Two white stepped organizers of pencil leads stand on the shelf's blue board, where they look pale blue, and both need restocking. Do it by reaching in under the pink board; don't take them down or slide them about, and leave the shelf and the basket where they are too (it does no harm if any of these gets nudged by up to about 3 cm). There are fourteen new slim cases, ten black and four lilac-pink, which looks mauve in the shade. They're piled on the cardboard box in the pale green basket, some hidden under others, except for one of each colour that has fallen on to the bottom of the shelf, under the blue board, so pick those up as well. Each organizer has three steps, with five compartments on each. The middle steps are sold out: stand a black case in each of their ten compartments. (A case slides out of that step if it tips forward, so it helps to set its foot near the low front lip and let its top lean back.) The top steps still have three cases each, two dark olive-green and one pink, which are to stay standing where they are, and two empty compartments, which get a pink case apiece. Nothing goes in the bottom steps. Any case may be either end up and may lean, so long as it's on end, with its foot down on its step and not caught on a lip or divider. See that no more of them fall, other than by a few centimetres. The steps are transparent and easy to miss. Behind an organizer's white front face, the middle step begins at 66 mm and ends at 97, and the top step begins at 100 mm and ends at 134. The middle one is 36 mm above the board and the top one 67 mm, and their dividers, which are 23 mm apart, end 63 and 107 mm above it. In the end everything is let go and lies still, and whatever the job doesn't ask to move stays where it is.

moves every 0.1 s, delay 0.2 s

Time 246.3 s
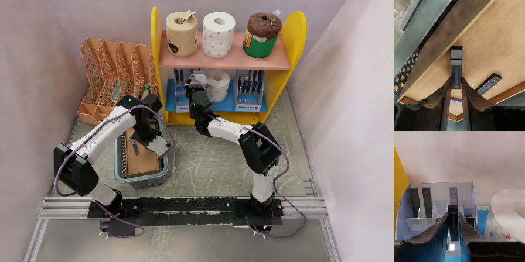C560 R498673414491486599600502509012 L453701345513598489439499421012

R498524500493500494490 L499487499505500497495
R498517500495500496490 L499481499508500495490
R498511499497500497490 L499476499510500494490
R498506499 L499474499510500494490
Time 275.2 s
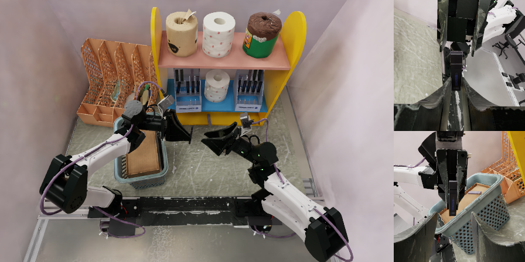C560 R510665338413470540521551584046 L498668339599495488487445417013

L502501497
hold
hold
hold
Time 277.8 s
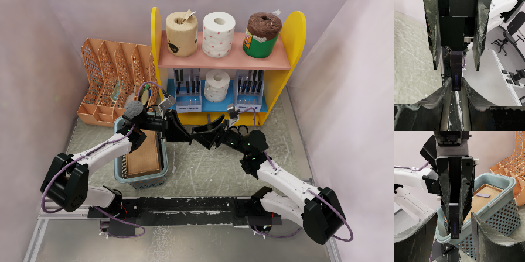C560 R500662340409474533515553583046 L499668338599494485484447417013

R501494500
R501494500
R501494500
R501495500
R501497500
hold
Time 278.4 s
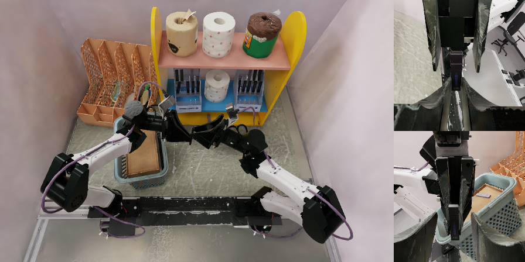C560 R499661341409474532514553583046 L499668338599494485484447417013

hold
R501499500500500500460
R501499500500500500460
R501499500500500500473
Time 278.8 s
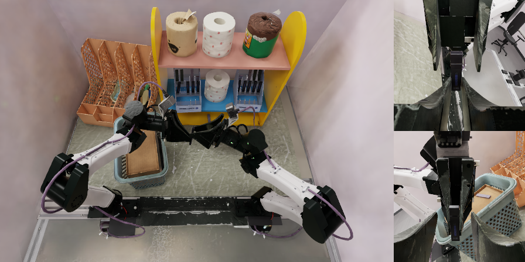C560 R499661341409474532514553584040 L499668338599494485484447417013

R500499499500500500495
R500499499500500500495
R500498499500500500495
R500498499
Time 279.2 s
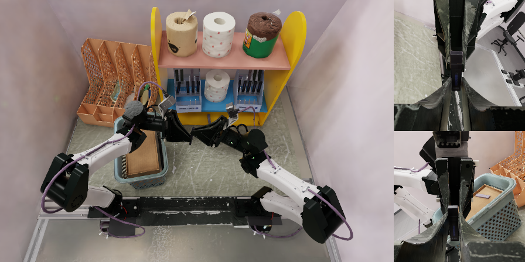C560 R499661341409474533515553583012 L499668338599494485484447417013

R500499500
L499501501499500500519
L499501501500500500519
L499501501500500500517
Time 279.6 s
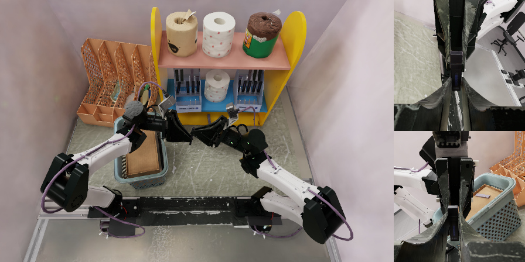C560 R500661341409474533515553583012 L499668338599494485484447417013

hold
R509507499500503500490 L490500503501496500500
R518510497501506501490 L481502505501492500500
R521513503503512499490 L471506508502487502500
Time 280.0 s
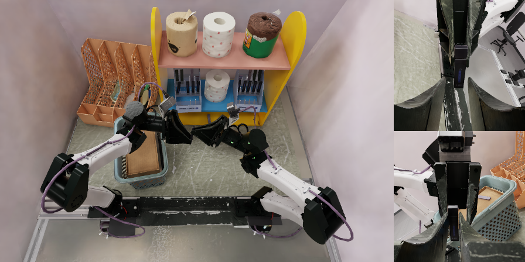C560 R500660340410473533515552584012 L499669338599495485484446417030

R519516510504517497490 L465506511504482504500
R509517527504522493490 L470505509507482506500
R500524540501526489490 L477508507508483509500
R493526550499528486490 L482512506507486511500
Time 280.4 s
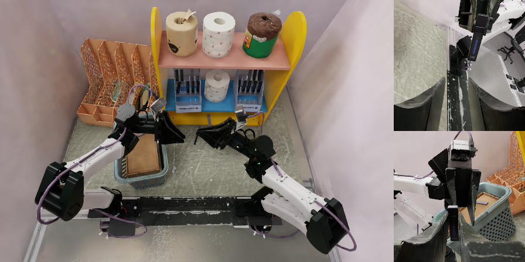C560 R505657339414467538520546586012 L491671340600497498497445417031

R491520555500529485490 L483515507506487513500
R496513546501524487490 L486511507505490511500
R497513547501523487490 L486506506506492511500
R496509546502522488490 L486499505509493511500
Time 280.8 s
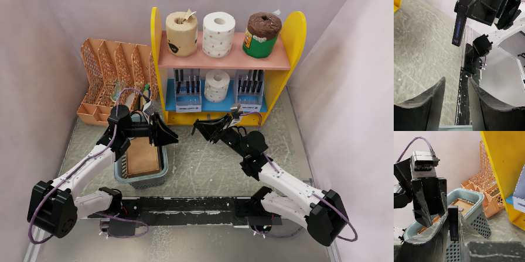C560 R502660350421474556542542580012 L485675341599507512514449415031

R494508543501520489490 L487494505510494510500
R491511544501520488490 L485493504511494511505
R492511545501521488490 L483495505510494513505
R493508541502519489490 L483495505509495512500
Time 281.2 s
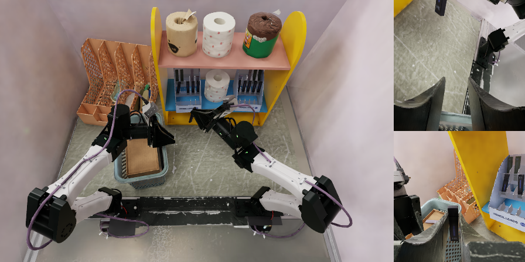C560 R499660362431478569560537572012 L482679343596518520526452416031

R493509543502521489490 L479496506509495514500
R493509544503523488490 L476497506509495517500
R495507535502519490490 L480495504509496514500
R496508535503521490490 L476495504509496517500
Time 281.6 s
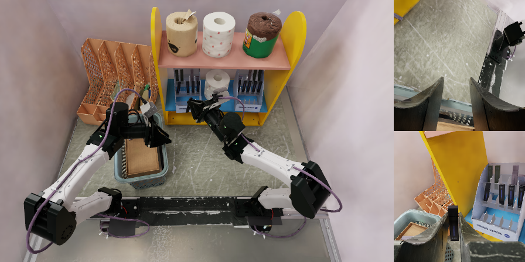C560 R495660374442482579574530561012 L477681345592530527538460417035

R499507535504523490490 L471499505508496520500
R497505538504527488490 L465498508508495523500
R497507537504529487490 L462498510508495525500
R499510534503529487490 L461503509506496527500
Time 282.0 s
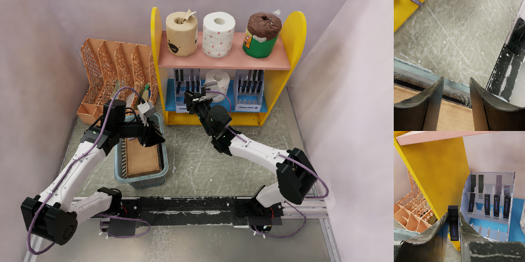C560 R492660385457483589586522546012 L470682347583543534549471418035

R499511532502528488490 L460504508504497528500
R498518533500521489490 L460502507504499529500
R496525533499515491490 L461500506503500529500
R498528528498509492490 L463499504502502528500
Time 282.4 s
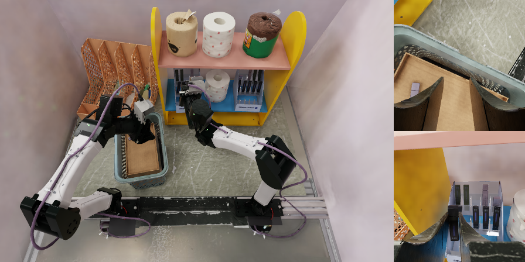C560 R488661396478483596596511524012 L459683350568562540559487420035

R499526524498506494490 L465498503501503528500
R503518517498504495490 L467497503500505528500
R504510511499503497490 L470496502499506526500
R504507506500502498490 L478495501500506520500
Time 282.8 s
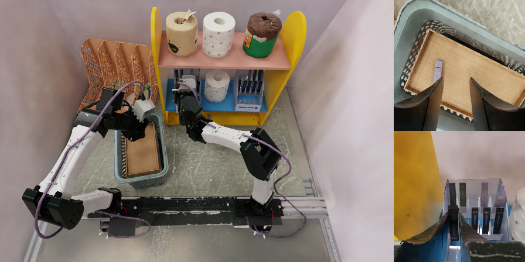C560 R485668403485486598599506516012 L449685352548578540561503420035

R502508505 L483494499499507516500
R502509505499501497490 L487493500500506513500
R502509505499501497490 L489491502500506512500
R502509504499501497490 L490492502500506511500
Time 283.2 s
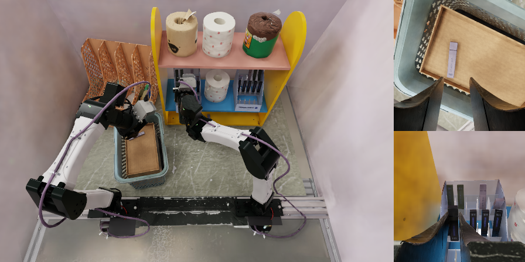C560 R486668404486485598599506515012 L442686353532588535557512419035

R501508503 L494492501501505507500
R501505502 L495492503501504505500
L497491504500503503500
L497491506500502503500
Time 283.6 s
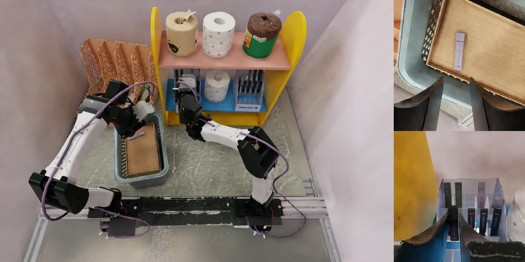C560 R486670405486487598599504514012 L438687354524592532553516417035

L499491506
L499491503
L500491501502502500500
L501490501502502499500
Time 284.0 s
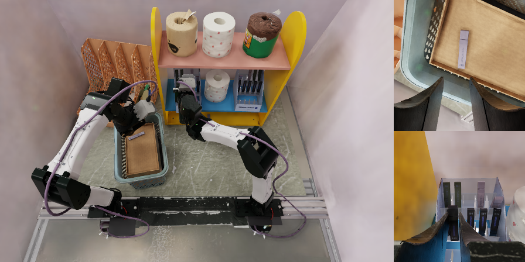C560 R486670405487487598599503514012 L438687355521593531552516416035

L502490502503502499500
L502490502503502498500
L503491502502502498500
L502494500
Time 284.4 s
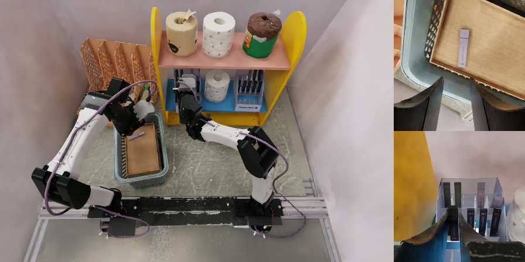C560 R486670405487486598599503514012 L437686355520593531552517416035

L502497499
L502500499
L502501499
hold
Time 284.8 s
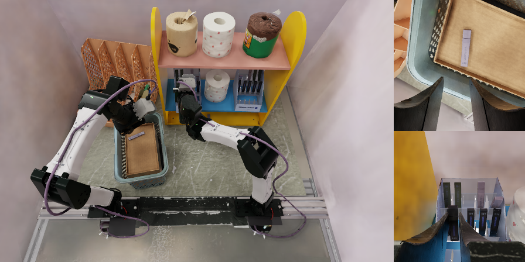C560 R486670405487486598599503514012 L437684355521592532551518416035

hold
hold
hold
hold
